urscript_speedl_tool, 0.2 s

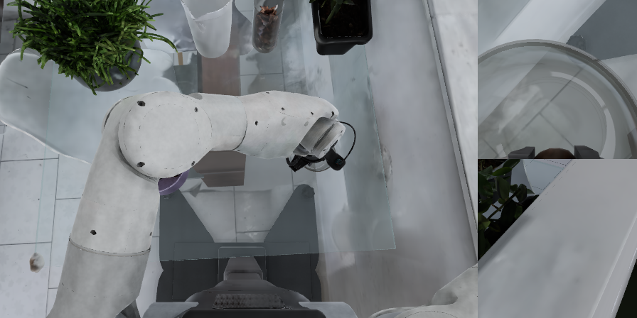R 514 446 404, -41 56 72, 87 -1 49, 80. L 196 789 195, 24 97 1, -69 18 -70, 18. Camera 855, 0 97 22, 100 0 0

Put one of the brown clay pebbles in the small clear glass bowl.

speedl(in_tool([0.000, 0.000, 0.000, 0.00, 0.00, 0.00]), a=5) # right
rq_move(0) # right
speedl(in_tool([0.002, -0.012, 0.042, 0.01, -0.01, 0.00]), a=5) # left
rq_move(239) # left
